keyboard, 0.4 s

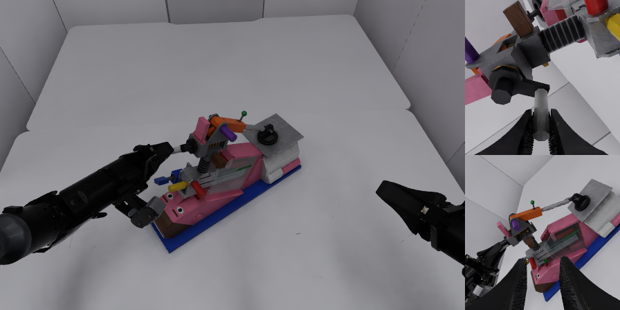R 216 367 235, -55 28 79, 65 74 19, 25. L -127 460 387, 58 24 78, -54 82 15, 11. Camera 688, 0 77 64, 100 0 0

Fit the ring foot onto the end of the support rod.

L> d2 r9 w1 x2
